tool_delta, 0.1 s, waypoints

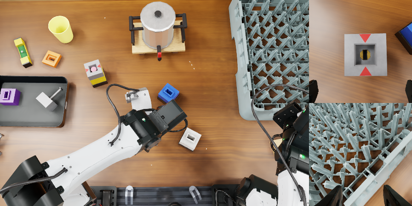R 407 733 210, 43 63 64, 70 21 -68, 45. L -42 779 201, -14 88 46, 96 2 26, 91. Camera 898, -1 95 30, 100 1 0

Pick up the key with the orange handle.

R479584515454454539499 L509502492499505496501
